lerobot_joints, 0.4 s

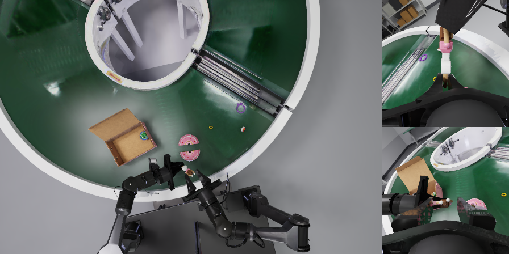R joints 76 69 -53 -65 54 -67, 233 -58 265, 87 28 -41, 10 -90 -42, 42. L joints -22 93 -59 -84 56 -37, 276 -19 207, 7 -89 -45, -87 17 -46, 6. Camera 380 -85 1189, 4 -2 -100, -26 -97 1
{"right_j1.pos": 76.5, "right_j2.pos": 69.3, "right_j3.pos": -53.1, "right_j4.pos": -64.7, "right_j5.pos": 53.9, "right_j6.pos": -67.0, "right_grip.pos": 50, "left_j1.pos": -22.5, "left_j2.pos": 93.5, "left_j3.pos": -59.1, "left_j4.pos": -84.5, "left_j5.pos": 56.3, "left_j6.pos": -37.5, "left_grip.pos": 7}

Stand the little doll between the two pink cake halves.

{"right_j1.pos": 76.4, "right_j2.pos": 69.3, "right_j3.pos": -53.1, "right_j4.pos": -64.7, "right_j5.pos": 53.9, "right_j6.pos": -67.0, "right_grip.pos": 45, "left_j1.pos": -22.5, "left_j2.pos": 93.5, "left_j3.pos": -59.0, "left_j4.pos": -84.5, "left_j5.pos": 56.4, "left_j6.pos": -37.5, "left_grip.pos": 0}
